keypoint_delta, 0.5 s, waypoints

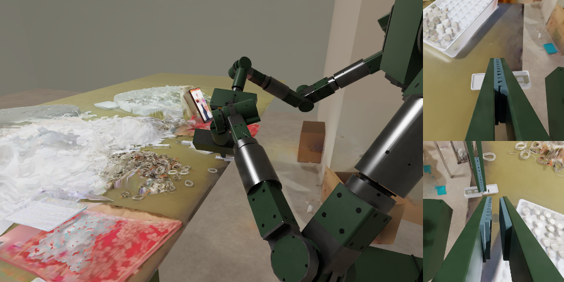R 47 318 862, -27 72 -64, -94 -6 33, 8. L 41 368 791, 9 64 77, 98 7 -18, 0. Camera 392, 0 38 93, 100 0 0

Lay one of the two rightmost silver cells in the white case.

R511521432520501498526500488 L500500500500500500500500500
